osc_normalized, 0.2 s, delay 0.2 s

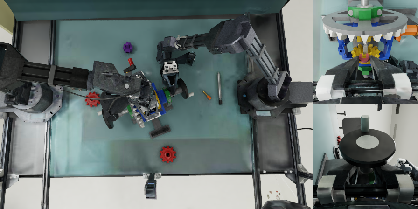R 5 -84 90, -98 -12 14, 14 2 99, 25. L -38 5 155, 4 -13 -99, 93 37 -1, 21. Camera -161 -10 797, 16 -2 -99, -2 -100 2

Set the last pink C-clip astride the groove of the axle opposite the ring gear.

[0.000, 0.000, 0.000, 0.000, 0.000, 0.000, 0.16, -0.002, -0.001, -0.035, 0.000, 0.000, 0.000, 0.64]
